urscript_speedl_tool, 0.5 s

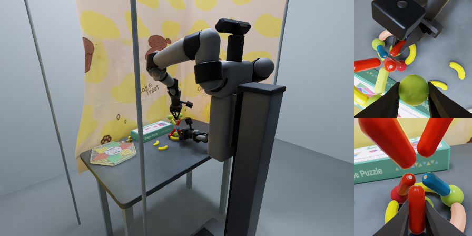R 18 553 1214, -71 18 68, 70 16 69, 17. L -1 419 1169, 6 99 11, -17 11 -98, 33. Camera 607, 0 34 94, 100 0 0

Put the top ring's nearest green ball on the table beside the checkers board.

speedl(in_tool([0.000, 0.000, 0.000, 0.00, 0.00, 0.00]), a=5) # right
rq_move(255) # right
speedl(in_tool([-0.163, 0.203, 0.007, -0.15, -0.18, -0.42]), a=5) # left
rq_move(255) # left
